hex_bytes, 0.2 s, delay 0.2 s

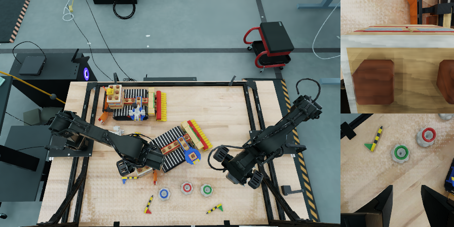R 227 796 131, -24 95 -20, -78 -7 62, 30. L -118 883 182, 0 100 0, 90 0 44, 63. Camera 1016, 0 90 43, 100 0 0

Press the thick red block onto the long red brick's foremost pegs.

8007F58017FD7FC82C9DC85E97E81A8158007A4B7E
